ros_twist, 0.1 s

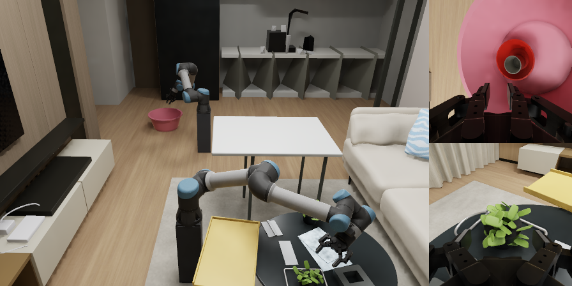R 637 -1263 -471, -73 -47 -50, -54 84 0, 85. L -468 1482 -734, -49 -17 -86, 82 25 -52, 26. Camera 172 -2320 619, -2 89 -45, 100 2 0

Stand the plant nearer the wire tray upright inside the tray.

right_twist: {linear: {x: -0.003, y: 0.003, z: 0.006}, angular: {x: 0.00, y: 0.00, z: 0.00}}
right_gripper: {position: 0.085}
left_twist: {linear: {x: 0.000, y: 0.000, z: 0.000}, angular: {x: 0.00, y: 0.00, z: 0.00}}
left_gripper: {position: 0.026}
